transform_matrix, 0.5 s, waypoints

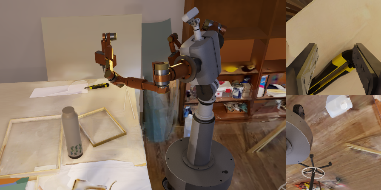R 436 -456 -97, -31 -1 -95, 1 -100 1, 84. L 747 148 89, 0 0 -100, -100 -3 0, 29. Base. Camera -492 1732 1246, 42 -71 -56, -86 -51 0
right matrix: 0.951 0.006 -0.308 0.436 0.002 -1.000 -0.012 -0.456 -0.308 0.011 -0.951 -0.097; gripper: 0.084
left matrix: 0.026 -1.000 0.000 0.747 -1.000 -0.026 -0.004 0.148 0.004 0.000 -1.000 0.089; gripper: 0.029
base: 0.000 0.000 0.000

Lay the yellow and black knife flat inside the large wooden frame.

right matrix: 0.951 0.004 -0.309 0.436 0.000 -1.000 -0.012 -0.456 -0.309 0.011 -0.951 -0.097
left matrix: -0.517 -0.856 -0.003 0.758 -0.856 0.517 -0.003 0.202 0.004 0.001 -1.000 0.080; gripper: 0.056
